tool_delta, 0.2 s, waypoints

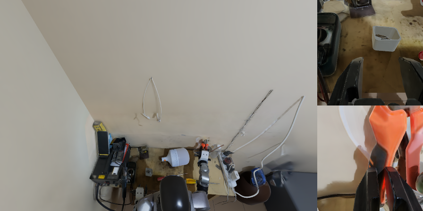R 317 945 441, 17 23 96, 98 0 -17, 7. L -114 1004 213, 8 43 90, 100 0 -9, 36. Camera 1097, -1 72 69, 100 1 0

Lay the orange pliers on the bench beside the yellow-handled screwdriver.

R533491489500501501493 L500500500500500500501
